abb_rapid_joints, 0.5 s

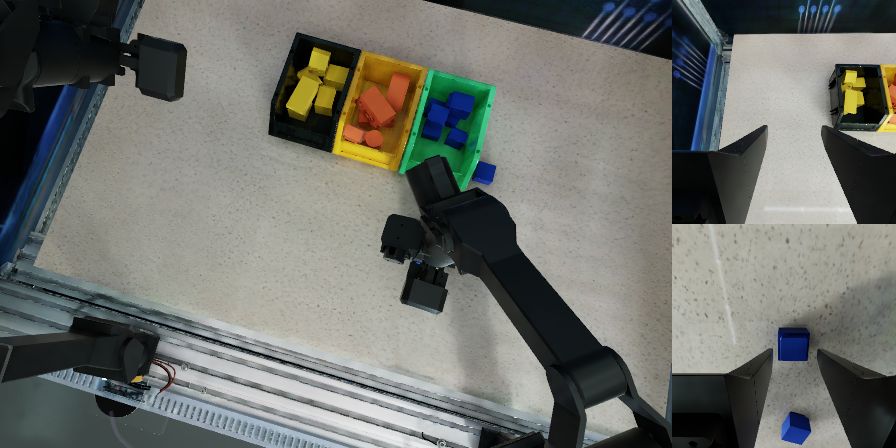R joints 34 107 72 -55 1 -52, 276 -123 44, 0 -1 -100, 100 -6 0, 40. L joints 3 90 94 -60 2 4, 394 323 262, 56 -1 -83, -2 -100 0, 49. Camera 150 0 750, 19 5 -98, 26 -97 0
T_ROB_R: MoveAbsJ [33.9,107.1,72.1,-55.0,0.6,-52.5], vmax, fine, tool0;
T_ROB_R: g_MoveTo 40.4;
T_ROB_L: MoveAbsJ [3.3,89.8,93.9,-59.7,2.3,3.7], vmax, fine, tool0;
T_ROB_L: g_MoveTo 49.5;

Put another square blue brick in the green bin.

T_ROB_R: MoveAbsJ [33.5,109.2,69.4,-50.4,-0.1,-52.4], vmax, fine, tool0;
T_ROB_R: g_MoveTo 42.7;
T_ROB_L: g_MoveTo 50.4;
